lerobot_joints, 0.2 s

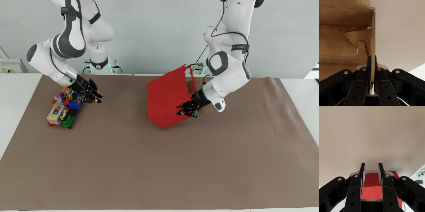R joints 2 -11 -5 -136 36 116 72, 456 -311 144, -4 54 -84, -100 5 7, 27. L joints -17 7 -8 -116 -48 129 -86, 554 84 164, 3 -64 -77, 100 8 -2, 4. Camera 1059 -56 891, -60 5 -80, 3 100 4
{"right_j1.pos": 2.0, "right_j2.pos": -11.2, "right_j3.pos": -5.4, "right_j4.pos": -135.9, "right_j5.pos": 35.6, "right_j6.pos": 116.3, "right_j7.pos": 72.4, "right_grip.pos": 31, "left_j1.pos": -17.0, "left_j2.pos": 6.8, "left_j3.pos": -7.9, "left_j4.pos": -115.9, "left_j5.pos": -48.0, "left_j6.pos": 129.4, "left_j7.pos": -86.3, "left_grip.pos": 4}

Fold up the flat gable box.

{"right_j1.pos": 0.2, "right_j2.pos": -14.1, "right_j3.pos": -5.2, "right_j4.pos": -136.9, "right_j5.pos": 29.5, "right_j6.pos": 117.4, "right_j7.pos": 75.6, "right_grip.pos": 37, "left_j1.pos": -18.8, "left_j2.pos": 4.8, "left_j3.pos": -8.0, "left_j4.pos": -113.7, "left_j5.pos": -38.5, "left_j6.pos": 128.8, "left_j7.pos": -96.4, "left_grip.pos": 0}
